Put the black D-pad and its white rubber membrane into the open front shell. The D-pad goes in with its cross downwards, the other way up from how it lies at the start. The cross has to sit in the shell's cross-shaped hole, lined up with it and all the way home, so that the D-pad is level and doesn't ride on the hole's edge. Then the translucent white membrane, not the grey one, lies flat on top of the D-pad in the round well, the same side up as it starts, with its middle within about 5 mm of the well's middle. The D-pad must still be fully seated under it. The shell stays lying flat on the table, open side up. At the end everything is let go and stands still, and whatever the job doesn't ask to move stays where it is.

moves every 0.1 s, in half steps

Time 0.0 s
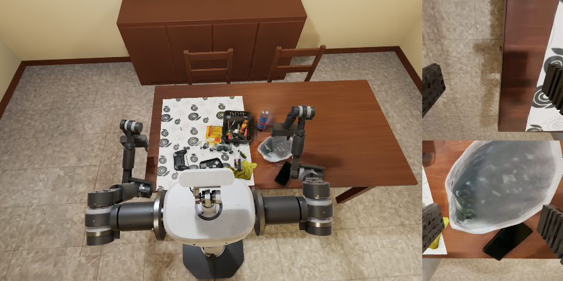C561 R598806416501600502600499499080e610796357 L382822414501600499600499501080e382803348

L513500507e503498505
L545496526501502497500e510488519
L594492550502506495500e524478537
L638484563502510492500e537464553
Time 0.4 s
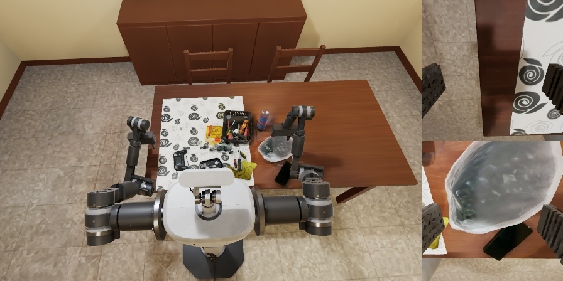C561 R598806416501600502600499499080e610796357 L397822421504600500600496499080e386800353

L675478565501510493500e550454564
L698472558499510494500e560442570
L715466542500510496500e566430573
L709464522500506500500e568424568
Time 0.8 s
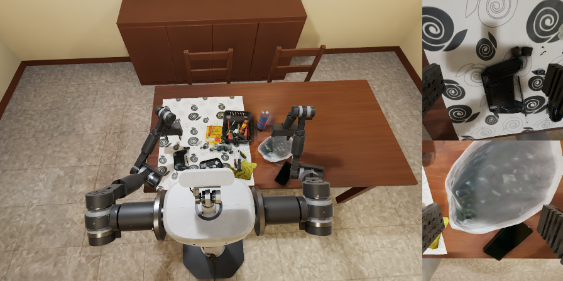C561 R598806416501600502600499499080e610796357 L441818431510599498599490494080e399788366

L696468507e570418563
L676470495501500506500e569414556
L646476486501496511500e566414547
L617480485502494512500e561420538
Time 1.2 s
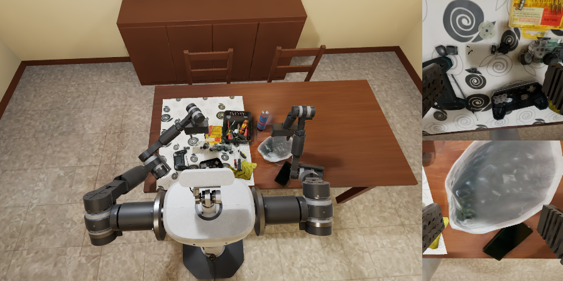C561 R598806416501600502600499499080e610796357 L477813428506600497600494497080e413772377

L585486489504492512500e548434527
L557488492505494509500e534450518
L528492497503496505500e519470510
L505496502e505488504
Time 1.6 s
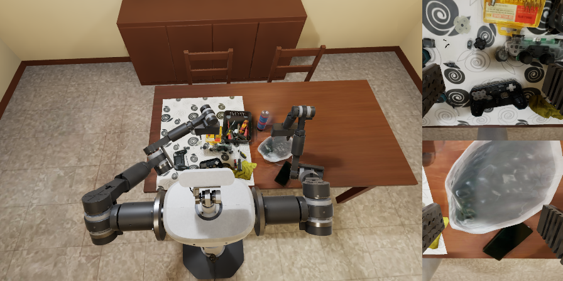C561 R598806416501600502600499499080e610796357 L489812426502600499600498500080e420763380

L497498504
L495498503
L495498503
L495500503
L495500503
L496500502
hold
L498500501500500500460
